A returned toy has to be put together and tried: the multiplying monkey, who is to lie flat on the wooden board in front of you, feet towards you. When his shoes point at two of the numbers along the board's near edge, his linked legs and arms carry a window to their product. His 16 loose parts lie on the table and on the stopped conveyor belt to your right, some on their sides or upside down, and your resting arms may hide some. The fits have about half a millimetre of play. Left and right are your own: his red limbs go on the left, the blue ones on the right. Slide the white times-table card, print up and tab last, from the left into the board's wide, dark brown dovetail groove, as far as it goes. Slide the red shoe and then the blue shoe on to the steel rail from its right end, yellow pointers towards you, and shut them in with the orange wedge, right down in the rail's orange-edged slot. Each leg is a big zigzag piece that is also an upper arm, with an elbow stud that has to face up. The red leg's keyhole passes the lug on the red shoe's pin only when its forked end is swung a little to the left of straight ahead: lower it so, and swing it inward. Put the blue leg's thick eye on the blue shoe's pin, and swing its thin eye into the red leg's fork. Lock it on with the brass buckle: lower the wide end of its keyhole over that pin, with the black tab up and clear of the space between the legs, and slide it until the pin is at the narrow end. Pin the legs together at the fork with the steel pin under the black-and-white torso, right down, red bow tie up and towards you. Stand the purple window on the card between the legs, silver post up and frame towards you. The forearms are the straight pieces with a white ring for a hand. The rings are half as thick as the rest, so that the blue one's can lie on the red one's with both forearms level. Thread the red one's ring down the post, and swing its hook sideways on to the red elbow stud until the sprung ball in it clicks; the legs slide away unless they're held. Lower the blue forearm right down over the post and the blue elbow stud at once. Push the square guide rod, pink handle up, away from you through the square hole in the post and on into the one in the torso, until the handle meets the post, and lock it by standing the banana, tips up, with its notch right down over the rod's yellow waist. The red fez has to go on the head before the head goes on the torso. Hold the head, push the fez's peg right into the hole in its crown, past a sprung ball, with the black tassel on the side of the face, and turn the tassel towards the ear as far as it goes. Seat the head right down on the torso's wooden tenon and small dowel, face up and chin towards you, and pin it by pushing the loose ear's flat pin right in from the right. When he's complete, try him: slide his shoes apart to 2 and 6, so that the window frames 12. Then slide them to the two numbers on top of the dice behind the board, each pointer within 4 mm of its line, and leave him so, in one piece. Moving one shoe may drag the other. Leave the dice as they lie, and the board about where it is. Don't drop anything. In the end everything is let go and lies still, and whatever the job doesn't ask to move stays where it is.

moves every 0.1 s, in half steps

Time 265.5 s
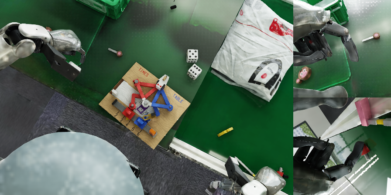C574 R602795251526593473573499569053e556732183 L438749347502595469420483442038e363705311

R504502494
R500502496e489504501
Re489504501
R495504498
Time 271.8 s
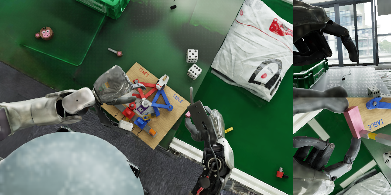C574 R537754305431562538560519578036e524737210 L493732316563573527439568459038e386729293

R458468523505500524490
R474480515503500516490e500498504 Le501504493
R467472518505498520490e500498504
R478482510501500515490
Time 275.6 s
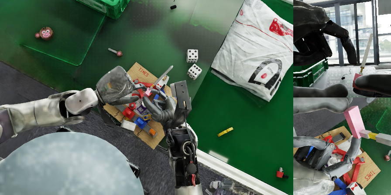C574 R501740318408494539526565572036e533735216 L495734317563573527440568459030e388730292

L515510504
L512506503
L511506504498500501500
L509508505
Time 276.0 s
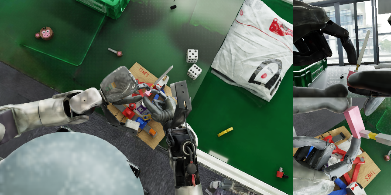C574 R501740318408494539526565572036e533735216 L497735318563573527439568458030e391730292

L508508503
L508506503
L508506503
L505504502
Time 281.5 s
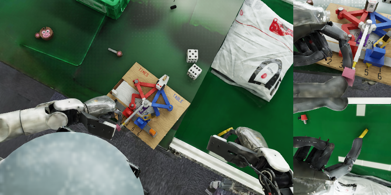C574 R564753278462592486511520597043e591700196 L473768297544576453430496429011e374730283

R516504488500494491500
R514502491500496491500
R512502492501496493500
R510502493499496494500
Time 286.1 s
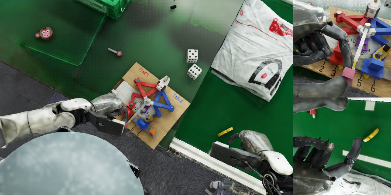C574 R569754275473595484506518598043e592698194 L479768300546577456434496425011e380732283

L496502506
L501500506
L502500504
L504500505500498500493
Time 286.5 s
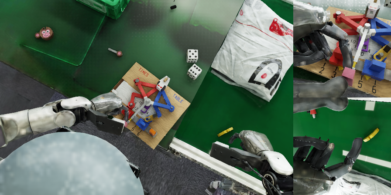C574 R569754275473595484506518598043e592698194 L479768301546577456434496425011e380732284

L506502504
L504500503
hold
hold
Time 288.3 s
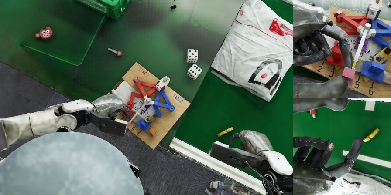C574 R569754275473595484506518598043e592698194 L481769300548577458438496422011e381732282

L501500502500504500493
L498500505
L497500508500504500493
L496502506500506500493
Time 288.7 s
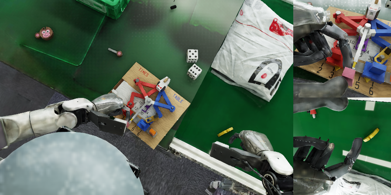C574 R569754275473595484506518598043e592698194 L481768301547577457435496424011e382732283

L497500508
L503500505
L508502503500496500493
L506500499
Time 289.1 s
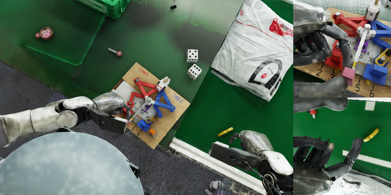C574 R569754275473595484506518598043e592698194 L481769302547577457435497424011e382732284

hold
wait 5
L504500503
L505500506
L507500510
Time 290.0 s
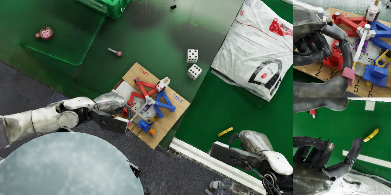C574 R569754275473595484506518598043e592698194 L482769302547577457436496423011e383732283

L507500510
L506500508
L508500507
L505500506
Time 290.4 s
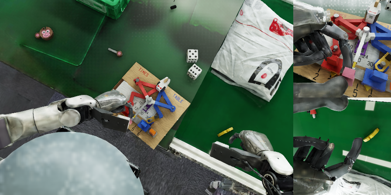C574 R569754275473595484506518598043e592698194 L483769304547577457436497423011e384732284

hold
hold
hold
L504500503
L504500505
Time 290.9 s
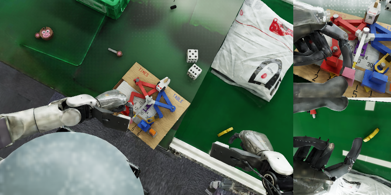C574 R569754275473595484506518598043e592698194 L484769304547577457436496423011e385732285

L505500506
L506500508
L506498508
L506498508
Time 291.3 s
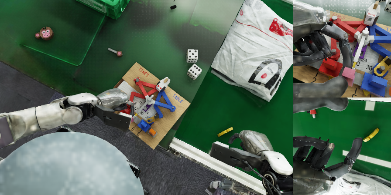C574 R569754275473595484506518598043e592698194 L485769306547577457436496423011e386732286

L506500508
L508500507
L508500507
L506500508
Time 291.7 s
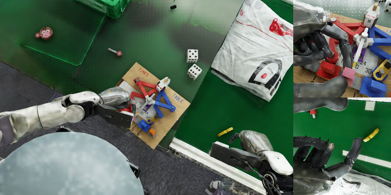C574 R569754275473595484506518598043e592698194 L486769307547577457436496423011e388732286

L504500505
hold
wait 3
L501500502
L504500505
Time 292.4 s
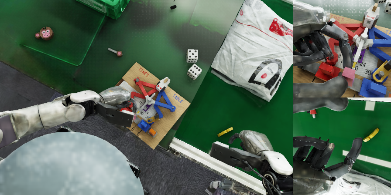C574 R569754275473595484506518598043e592698194 L487769308547577457436496423011e388732287

L506498508
L508498507
L508498507
L505500506
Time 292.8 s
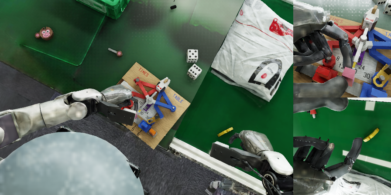C574 R569754275473595484506518598043e592698194 L488769309547577457436496423011e390732288

L505500506
L506500508
L508498507
L508498507
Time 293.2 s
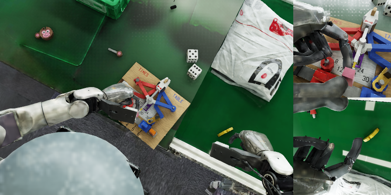C574 R569754275473595484506518598043e592698194 L489769310547577457436496423011e391732289

L504500505
hold
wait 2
L501500502
L504500505
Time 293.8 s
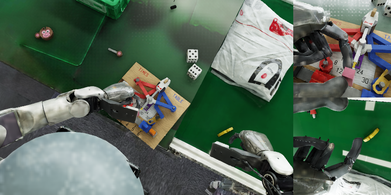C574 R569754275473595484506518598043e592698194 L490769311547577457436496423011e392732289

L505500506500498500493
L507500505
L507500505
L505498506
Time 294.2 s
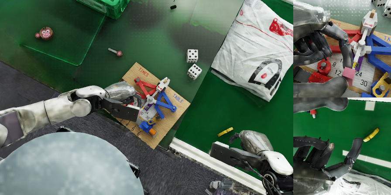C574 R569754275473595484506518598043e592698194 L491769312547577457436496423011e393732289

L506500508
L506500508
L505500506
L503498505
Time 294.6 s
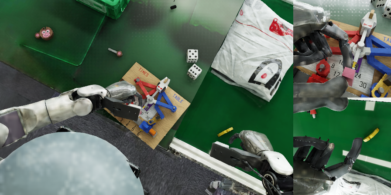C574 R569754275473595484506518598043e592698194 L492769313547577457436496423011e394732290

L502498504
L502498504
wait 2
L503500505
L505500506
L506500508
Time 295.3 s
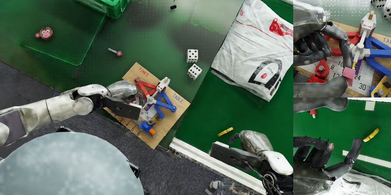C574 R569754275473595484506518598043e592698194 L492769313547577457436496423011e395731290

L509500509
L509498509
L509498509
L504500503
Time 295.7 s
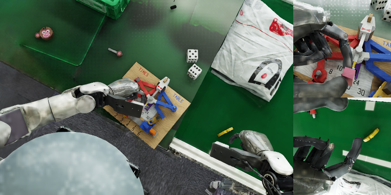C574 R569754275473595484506518598043e592698194 L494769315547577458437497423011e397731291

hold
hold
hold
L503502501
L504502505
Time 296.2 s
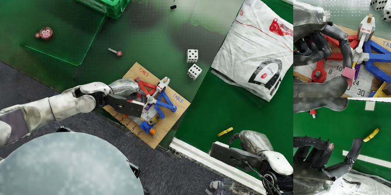C574 R569754275473595484506518598043e592698194 L494769316547577458437497423011e397731291

L505500506
L505500506
L505500506
L507500505
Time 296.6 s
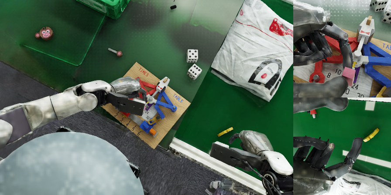C574 R569754275473595484506518598043e592698194 L495769317547577458437497423011e399731292

L507500505
L508500507
L506500508
L505498506
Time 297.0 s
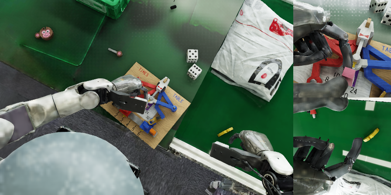C574 R569754275473595484506518598043e592698194 L497769319547577458437497423011e401730293

L504500503
hold
hold
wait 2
L503500501
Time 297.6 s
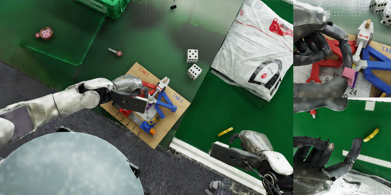C574 R569754275473595484506518598043e592698194 L497769319547577458437497423011e401730293

L504500505
L505500506
L506500508
L506500508
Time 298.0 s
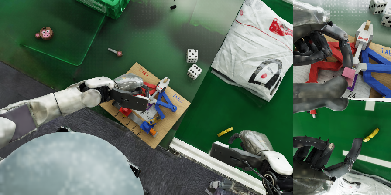C574 R569754275473595484506518598043e592698194 L498769320547577457436497423011e403729294

L506498508
L506500508
L506500508
L506500508
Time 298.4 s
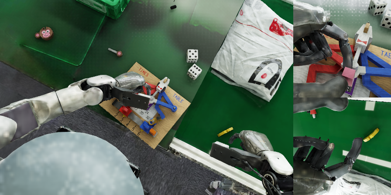C574 R569754275473595484506518598043e592698194 L499769322547577457436496423011e404729295

L506500508
L504500505
hold
hold
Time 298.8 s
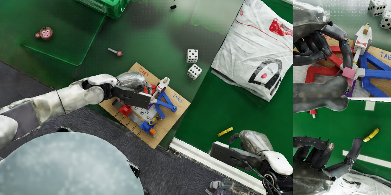C574 R569754275473595484506518598043e592698194 L500769322547577457436496423011e405728295

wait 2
L501498502501500502493
L504498503504500505493
L506500504505500506493
L506500504505502506493
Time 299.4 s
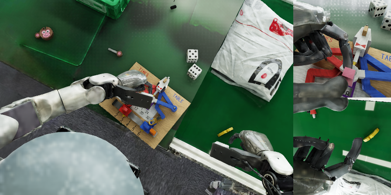C574 R569754275473595484506518598043e592698194 L501769323545579459436497423011e406728296

L506500504505502506493
L506500504507500505493
hold
hold
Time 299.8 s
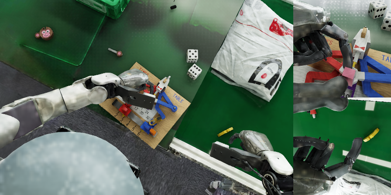C574 R569754275473595484506518598043e592698194 L502769324543582462436497423011e407728297

hold
hold
L499502498504500500493
L499504498507500501493
L499504498
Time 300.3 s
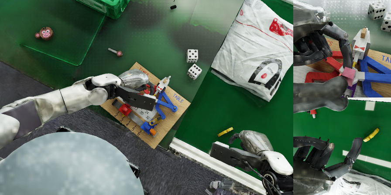C574 R569754275473595484506518598043e592698194 L502769323543583464436499423011e407728296

hold
hold
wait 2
L497502499500500500520
L497502499500500500520
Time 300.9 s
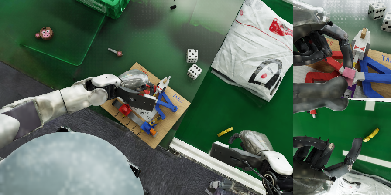C574 R569754275473595484506518598043e592698194 L502769323543583464436500423016e407728296

L498502501500500500512
hold
hold
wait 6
R503520510505492487491 L495480503
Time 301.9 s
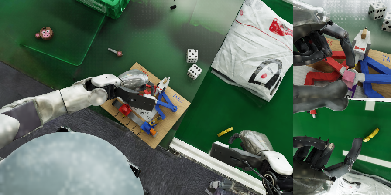C574 R569755275475596485506517598040e592698195 L501769323542583464436499423022e406728297

R503542521510484475491 L490462507
R494544525511482477500 L468458517502504504519
R493540523509484478500 L447466523503506507519
R495532518507486483500 L449474527505504506510
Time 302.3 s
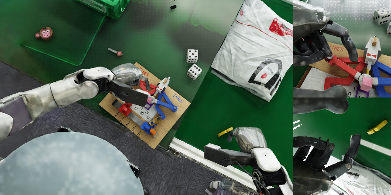C574 R570763279494599490497510599034e590702198 L494762326539585464434498425037e399726300

R494528516506488486500 L448480525503506507500
R497530517506488484500 L439482525503508510500
R495532518507486483500e480530514 L433482530505506511500
R495520513506492488500e483526506 L458488518503504507500
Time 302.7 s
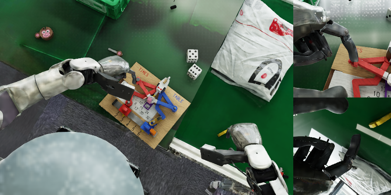C574 R571768282507600495489506599034e588705202 L482759331531588464431495428037e390723304

R490526507503492492500 L458488518503506507500
R497530512504488485500 L445484520503508507500
R496534515505488482500 L432482529504506509500
R495520513506492488500e484522508 L456488519503504507500e465474519
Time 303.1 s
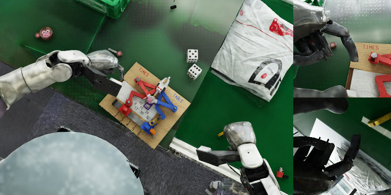C574 R571774285518598499483504598034e585708204 L471757335524590465428493431037e382719307

R495520513506492490500e480524505 L456486519503506507500e466470521
R494532512505488487500 L443484521504508509500
R493536512506486484500 L433482528505508511500
R492522511504492489500 L458488518503506505500
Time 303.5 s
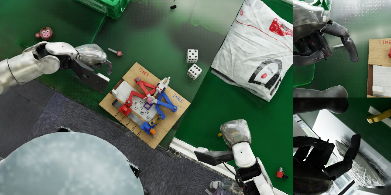C574 R571779287528596505476502597034e582712206 L460754339517592466425490435037e374713310

R494522512504492489500 L459486520503504505500
R499530516506488484500e474526510 L443484521504506509500
R497532517507488483500e470530512 L433482528505508511500
R488526508503492492500 L456488519503506507500
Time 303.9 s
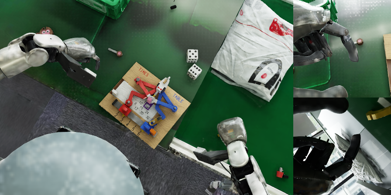C574 R572784290538592511469501595034e578715208 L450752343510594467422487438037e368707312

R490526507502492490500 L458488518503504507500
R495526513505490487500 L451488517502506508500
R494524514506490488500 L451488522503506507500
R495518513505492491500 L461490516503504507500
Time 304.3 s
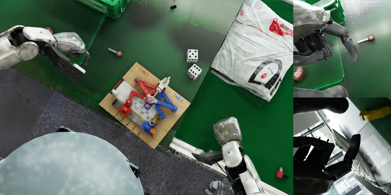C574 R571789292544588516464501593034e576717211 L441750346505595468421484441037e363703313

R496514511504494494500 L469492513503504505500
R496514511505494491500 L486494507
R496516511504494489500 L495498503
R495514509503494492500
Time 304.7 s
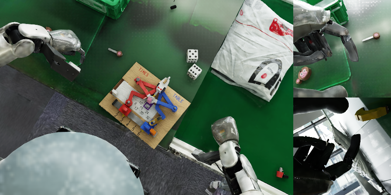C574 R572792293550584521460502591034e573719213 L437749347502595469420483442038e362701313

R496512511504494494500
R497510508504496494500
R495510509504496494500
R495510507502494495500
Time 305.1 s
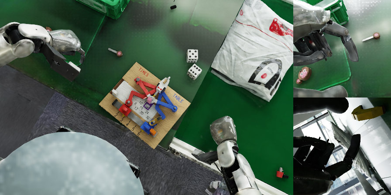C574 R572795295553581524457502590034e571719215 L437749347502595469420483442038e362701313

R495510507502496495500
R496506506
R495502504
R496500502
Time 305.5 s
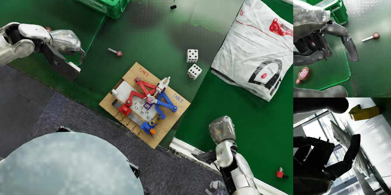C574 R572796296555580525456502590034e570720216 L437749347502595469420483442038e362701313

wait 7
R501510502500498500491
R504518503501498502491
R505520502
R504516503
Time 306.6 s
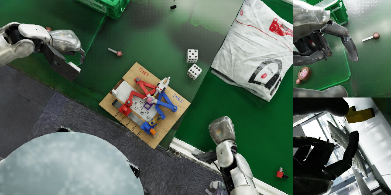C574 R572799296554580526455501589025e568721218 L437749347502595469420483442038e362701313

R501510502
R503508501
R505510502
R503508501
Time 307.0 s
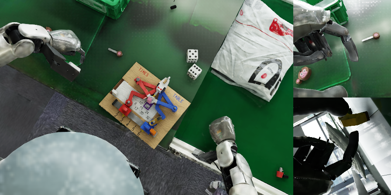C574 R573801296554580526455501589025e566722220 L437749347502595469420483442038e362701313

R501508502
R505510502
R503506501497500499478
R500500500498500501478
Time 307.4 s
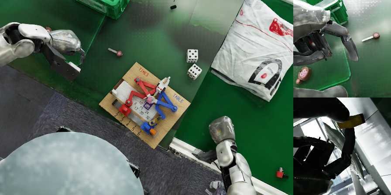C574 R573802297554580526455502589009e564722222 L437749347502595469420483442038e362701313

hold
hold
R504500500
R504500500
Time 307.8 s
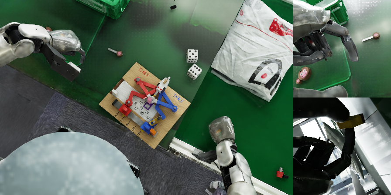C574 R573802297553580526455502589009e564722222 L437749347502595469420483442038e362701313

hold
hold
hold
R500476500 L530498494492494488491
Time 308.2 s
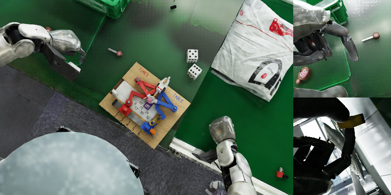C574 R572801297553581526455502589009e565721221 L438749347504595468420484442038e362701313

R500450500 L559496489484488477491
R508462498 L544498490489492483500
R495466503502506513496 L542498491489492483500
R474456510500508527496 L559496489483488475500
